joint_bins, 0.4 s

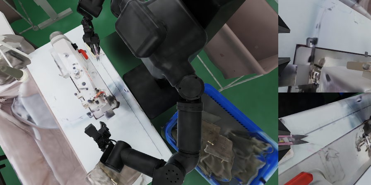R joints 57 -58 -20 -117 -15 8 44, 217 -331 45, 23 56 -79, 91 -41 -3, 18. L joints 105 125 80 -99 48 20 -30, 447 121 104, 11 -63 -77, -99 -17 -1, 45. Camera 219 222 1050, -10 -15 -98, -84 54 0

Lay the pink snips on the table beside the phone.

96 126 180 82 144 178 99 0 128 128 128 128 128 128 128 108
